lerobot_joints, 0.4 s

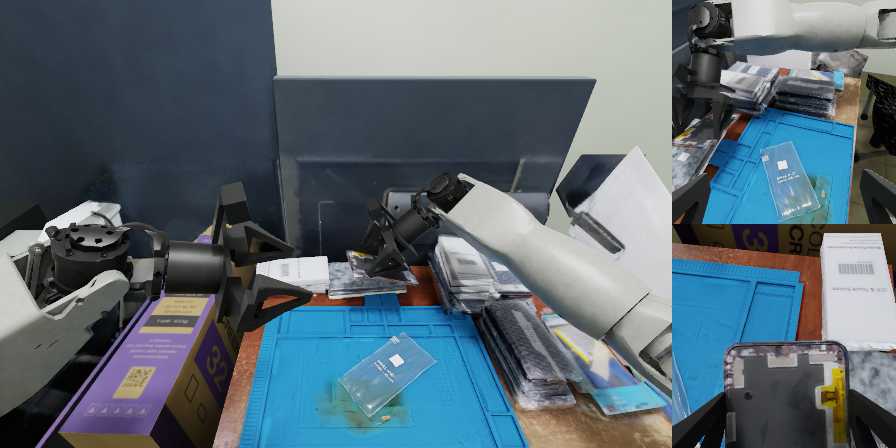R joints -63 -29 59 69 -20 -21 78, 692 -10 138, -14 73 -67, 99 16 -3, 74. L joints 25 65 -19 -129 64 37 31, 470 114 303, 31 -89 -33, -95 -32 -2, 90. Torso joints -450. Base. Camera 151 62 586, 84 -1 -55, 0 -100 0
{"right_j1.pos": -63.1, "right_j2.pos": -29.3, "right_j3.pos": 58.5, "right_j4.pos": 69.4, "right_j5.pos": -20.5, "right_j6.pos": -21.3, "right_j7.pos": 78.4, "right_grip.pos": 82, "left_j1.pos": 25.1, "left_j2.pos": 64.5, "left_j3.pos": -19.4, "left_j4.pos": -128.6, "left_j5.pos": 64.2, "left_j6.pos": 36.6, "left_j7.pos": 30.8, "left_grip.pos": 100, "t1.pos": -450.0, "forward.pos": 0.0, "left.pos": 0.0, "turn_left.pos": 0.0}

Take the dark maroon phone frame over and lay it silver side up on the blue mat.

{"right_j1.pos": -56.9, "right_j2.pos": -33.8, "right_j3.pos": 52.0, "right_j4.pos": 77.1, "right_j5.pos": -29.3, "right_j6.pos": -20.3, "right_j7.pos": 78.1, "right_grip.pos": 70, "left_j1.pos": 21.2, "left_j2.pos": 62.3, "left_j3.pos": -19.9, "left_j4.pos": -129.6, "left_j5.pos": 64.9, "left_j6.pos": 29.1, "left_j7.pos": 27.5, "left_grip.pos": 99, "t1.pos": -450.0, "forward.pos": 0.0, "left.pos": 0.0, "turn_left.pos": 0.0}
